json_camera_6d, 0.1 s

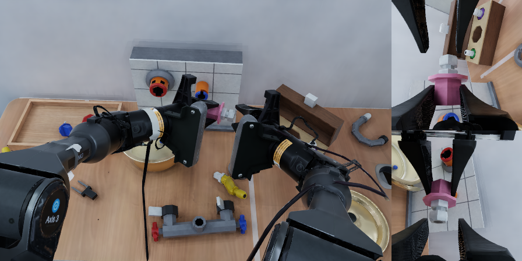R 87 -26 686, -48 -45 75, 14 -89 -44, 35. L 30 -38 710, 75 -18 64, -14 90 42, 29. Camera 702, 0 -64 -77
{"right": {"position": [0.087, -0.026, 0.686], "rotation": [-0.869, 0.105, -0.484, 0.139, -0.886, -0.443], "gripper": 0.035}, "left": {"position": [0.030, -0.038, 0.710], "rotation": [0.648, 0.406, -0.645, -0.144, 0.896, 0.420], "gripper": 0.029}}

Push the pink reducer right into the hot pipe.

{"right": {"position": [0.091, -0.012, 0.674], "rotation": [-0.862, 0.094, -0.498, 0.148, -0.893, -0.425], "gripper": 0.036}, "left": {"position": [0.000, -0.048, 0.713], "rotation": [0.790, 0.094, -0.606, 0.101, 0.955, 0.280], "gripper": 0.000}}
